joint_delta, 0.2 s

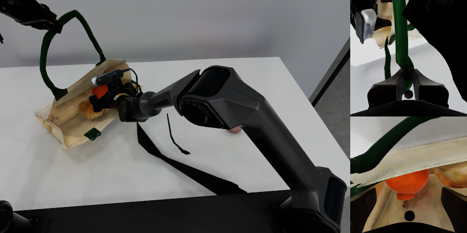R joints 48 143 -91 42 -26 -26, 424 166 125, 76 51 -40, -52 85 7, 91. L joints -3 88 -84 -19 56 33, 406 237 370, 56 -30 -77, 47 88 0, 14. Camera -119 -32 623, 65 -3 -76, -6 -100 0

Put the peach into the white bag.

R520397641455467551501 L500500500500500500486
